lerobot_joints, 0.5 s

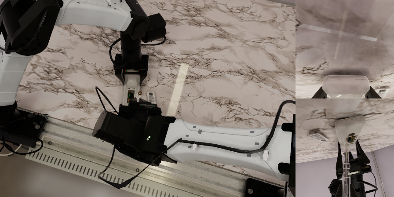R joints 90 115 79 -28 47 -113, 132 44 108, 74 29 -61, -24 96 16, 10. L joints -46 129 94 -65 18 -57, 231 94 15, -33 -10 -94, 24 -97 2, 51. Camera -101 -39 701, 39 9 -92, 28 -96 2
{"right_j1.pos": 89.5, "right_j2.pos": 114.7, "right_j3.pos": 78.7, "right_j4.pos": -27.6, "right_j5.pos": 47.2, "right_j6.pos": -112.6, "right_grip.pos": 11, "left_j1.pos": -45.9, "left_j2.pos": 129.2, "left_j3.pos": 94.2, "left_j4.pos": -65.5, "left_j5.pos": 18.0, "left_j6.pos": -57.5, "left_grip.pos": 54}

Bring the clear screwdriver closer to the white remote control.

{"right_j1.pos": 93.6, "right_j2.pos": 111.9, "right_j3.pos": 62.1, "right_j4.pos": -2.8, "right_j5.pos": 55.8, "right_j6.pos": -108.4, "right_grip.pos": 0, "left_j1.pos": -46.1, "left_j2.pos": 130.1, "left_j3.pos": 94.3, "left_j4.pos": -66.9, "left_j5.pos": 17.2, "left_j6.pos": -56.7, "left_grip.pos": 32}
